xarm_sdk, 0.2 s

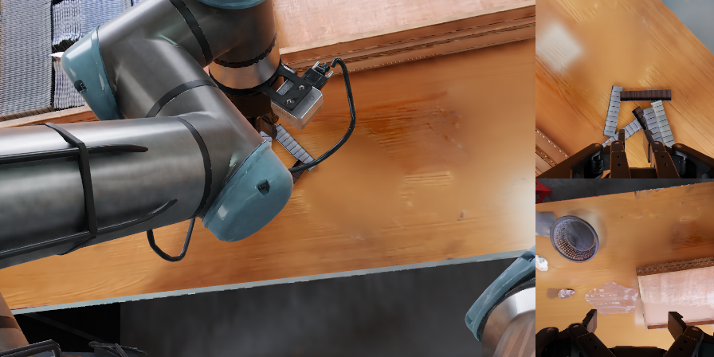R 374 -361 412, 48 1 -88, -2 100 0, 88. L 353 86 49, 0 0 -100, -79 61 0, 27. Camera 7 5 713, 39 10 -91, 4 -100 -9
right.set_servo_cartesian([373.9, -361.1, 411.9, -179.8, 28.6, -178.8])
right.set_gripper_position(850)
left.set_servo_cartesian([352.9, 86.4, 48.7, 179.8, 0.0, -127.4])
left.set_gripper_position(257)

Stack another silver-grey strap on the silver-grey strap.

left.set_servo_cartesian([361.0, 44.1, 39.2, 179.8, 0.0, -138.2])
left.set_gripper_position(254)
